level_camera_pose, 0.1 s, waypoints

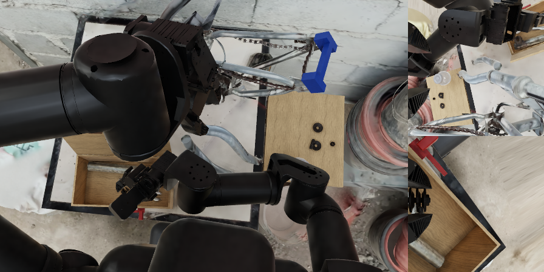R -221 973 48, -52 84 -18, -66 -26 70, 34. L 6 598 174, 24 97 -9, 37 0 93, 49. Camera 1051, 0 98 22, 100 0 0
R445743262448584482434474570034 L502649293524597491537500593049

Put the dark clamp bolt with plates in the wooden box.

R445747262447583481434474571000 L502649294525597491537500593050
